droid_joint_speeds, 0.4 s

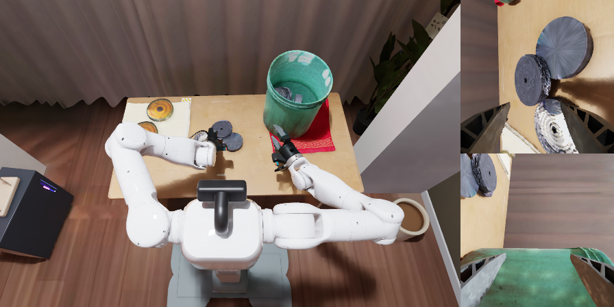R joints -76 -10 37 -116 -22 12 -26, 469 -209 207, 90 43 -7, 7 2 100, 78. L joints -9 -64 47 -106 -63 38 33, 509 58 95, 74 -16 -65, -66 0 -75, 58. Camera -191 -34 1238, 47 1 -88, 0 -100 -2

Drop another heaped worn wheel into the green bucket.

[-0.14, 0.15, -0.08, 0.05, -0.01, -0.13, -0.29, 0.02, 0.08, -0.12, 0.06, 0.10, 0.11, 0.02, 0.10, 0.28]
